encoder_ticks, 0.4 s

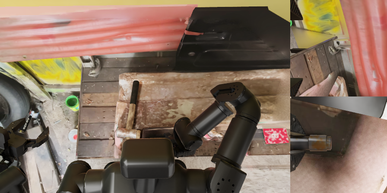R joints -103 -32 147 -148 -79 41 -43, 212 -120 36, 27 19 -94, 94 14 30, 32. L joints 37 25 82 -146 27 66 -72, 266 454 301, 76 -30 -58, -36 -93 1, 108. Camera 11 1 1297, 34 -1 -94, -3 -100 0
874,1681,3717,369,1144,2514,1554,32,2471,2334,2981,386,2353,2795,1224,108

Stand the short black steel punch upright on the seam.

857,1657,3747,355,1191,2513,1589,0,2471,2334,2981,386,2353,2795,1224,108
